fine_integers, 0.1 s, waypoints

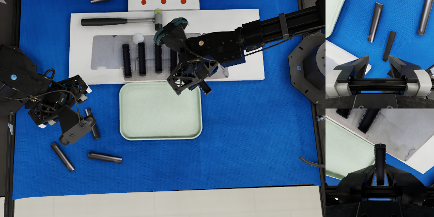R -28 -92 86, 2 -14 -99, 56 -82 12, 19. L -95 253 80, 0 -3 -100, -60 80 -2, 42. Camera -268 10 925, 19 -1 -98, -4 -100 0
-2819,-9230,8617,28735,8807,-379,1871,-9471,25278,7997,9823,-29757,393,4209

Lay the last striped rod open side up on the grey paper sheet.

488,-8641,7683,29270,5051,-273,576,-8894,28031,5777,7424,-30661,-88,4216
